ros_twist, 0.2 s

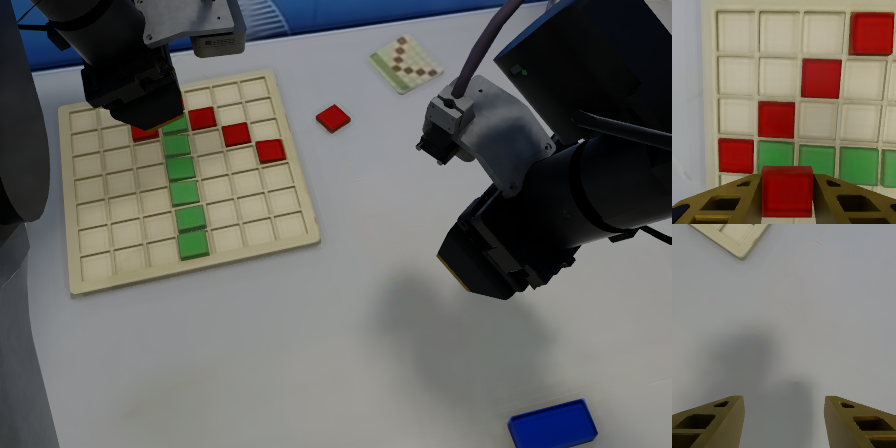R 213 -84 90, 40 29 -87, 57 -82 -1, 40. L 439 119 55, 7 -30 -95, -100 -3 -6, 23. Camera -40 95 546, 53 -15 -84, -27 -96 0

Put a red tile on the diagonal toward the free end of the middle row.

right_twist: {linear: {x: 0.000, y: 0.000, z: 0.000}, angular: {x: 0.00, y: 0.00, z: 0.00}}
right_gripper: {position: 0.041}
left_twist: {linear: {x: -0.006, y: 0.141, z: -0.072}, angular: {x: 0.03, y: 0.16, z: -0.01}}
left_gripper: {position: 0.000}
